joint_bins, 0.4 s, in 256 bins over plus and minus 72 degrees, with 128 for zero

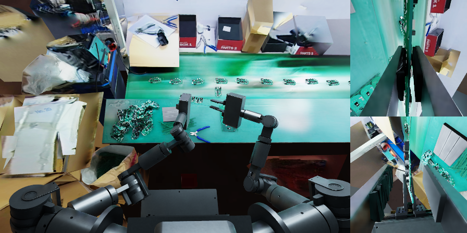R joints 122 -93 -62 -93 37 87 64, 578 -177 214, 52 77 -37, -63 5 -77, 30. L joints 46 116 -53 -56 32 69 -142, 606 -53 201, 80 -26 -55, 56 -4 83, 6. Camera 16 39 1266, 42 -1 -91, -2 -100 0

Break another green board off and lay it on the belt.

129 126 126 134 126 123 126 80 128 128 128 128 128 128 128 0
